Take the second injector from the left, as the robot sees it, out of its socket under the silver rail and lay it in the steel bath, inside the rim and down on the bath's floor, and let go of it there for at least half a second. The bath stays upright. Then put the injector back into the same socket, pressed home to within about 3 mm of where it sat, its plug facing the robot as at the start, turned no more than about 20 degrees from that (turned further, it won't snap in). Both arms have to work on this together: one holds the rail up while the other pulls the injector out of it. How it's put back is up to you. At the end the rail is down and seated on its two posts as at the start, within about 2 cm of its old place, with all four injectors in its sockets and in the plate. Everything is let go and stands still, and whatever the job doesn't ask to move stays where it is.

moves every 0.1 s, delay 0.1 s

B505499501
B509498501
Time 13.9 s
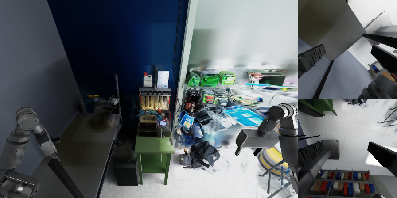C533 R633664355497600501600503497096e660648311 L368663357502600498572498430096e346649314 E500534

B514497501
B518495500
B520494500
B521493500
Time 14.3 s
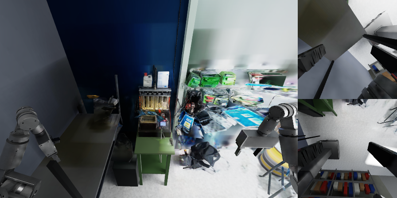C533 R633664356497600501600503497096e660649311 L368663357502600498572498430096e346649315 E500534

B522493500
B522493500
B522493500
B522493500
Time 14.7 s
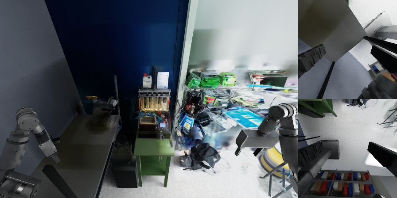C533 R633666358497600501600503498096e660650314 L368665358502600498572498431096e346651315 E500534

B521493500
B521493500
B521493501
B521493501
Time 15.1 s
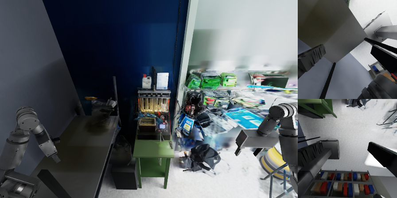C534 R631666356497600501600503497096e658651311 L366665357502600498572498430096e344651314 E500534

B522493500
B522493500
B522493500
B522493500
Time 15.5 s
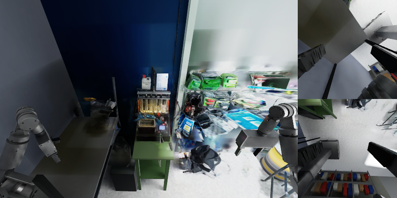C534 R632667355497600501600503497096e659652311 L367666358502600498571498430096e345653316 E500534

B521493500
B521493500
B521493500
B521493500
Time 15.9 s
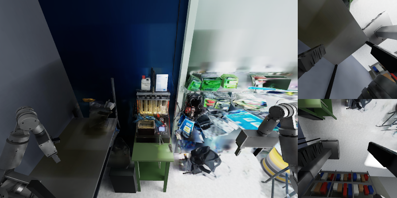C533 R629665359497600501600503498096e657650315 L365665357502600498573498431096e343651314 E500534

B521493500
B522493501
B522493501
B522493500
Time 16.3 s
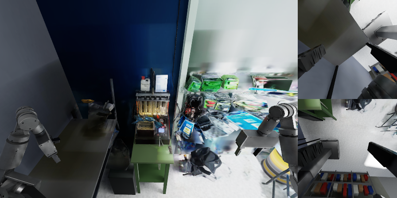C534 R633669355497600501600503497096e660654311 L368669357502600498572498430096e346655314 E500534

B522493500
B521493500
B521493500
B521493500
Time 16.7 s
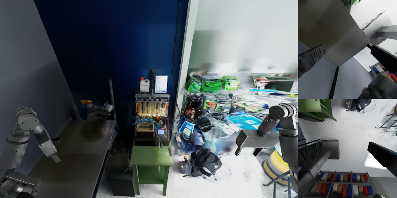C533 R632663357497600501600503497096e660648313 L368662358502600498572498431096e346648315 E500534

B521493501
B521493501
B521493500
B521493500
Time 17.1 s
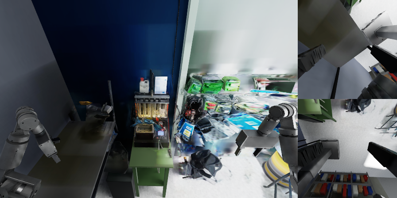C534 R631667360497600501600503497096e659651316 L367666361502600498572498431096e345652318 E500534

B522493500
B522493500
B522493500
B522493501
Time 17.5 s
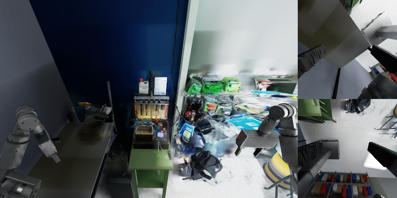C534 R635670358497600501600503497096e662655314 L371669359502600498572498431096e348656316 E500534

B521493501
B521493500
B521493500
B521493500
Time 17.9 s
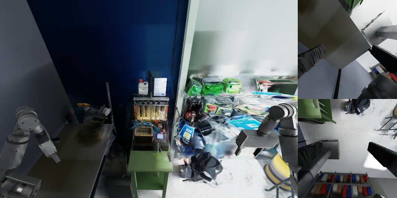C533 R633664357497600501600503497096e660649313 L368663358502600498572498431096e346650315 E500534

B522493500
B522493500
B522493501
B522493500
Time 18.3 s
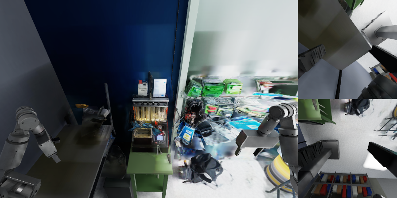C533 R632666358497600501600503497096e659651314 L368666358502600498572498431096e345652316 E500534

B521493500
B521493501
B521493501
B521493500
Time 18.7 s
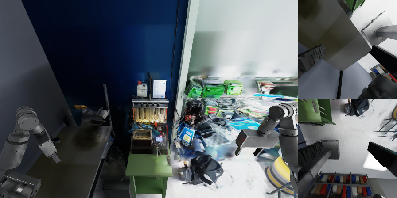C533 R631664356497600501600503497096e658649312 L367663358502600498572498430096e344650315 E500534

B521493500
B522493500
B522493500
B522493500
